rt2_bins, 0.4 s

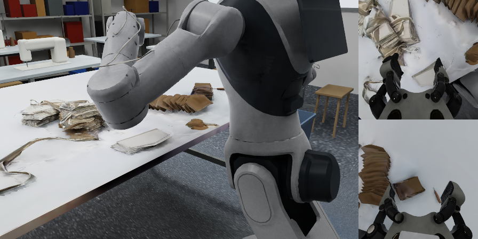R 454 -349 191, 77 20 -61, 27 -96 2, 121. L 380 223 162, 50 -28 -82, -58 -81 -8, 82. Camera -472 891 451, 62 -70 -35, -75 -66 0

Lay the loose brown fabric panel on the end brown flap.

0 128 128 128 128 128 128 0 110 99 116 139 146 109 107
